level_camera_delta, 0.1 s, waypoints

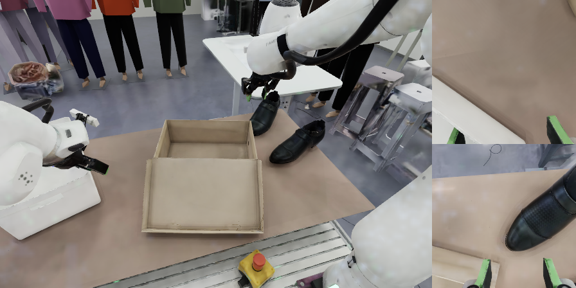R 158 432 761, -5 96 28, 96 -3 27, 59. L -369 514 463, 6 89 45, 96 6 -27, 83. Camera 617, 1 66 75, 100 -1 0

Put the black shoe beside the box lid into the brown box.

R518500530494513502494
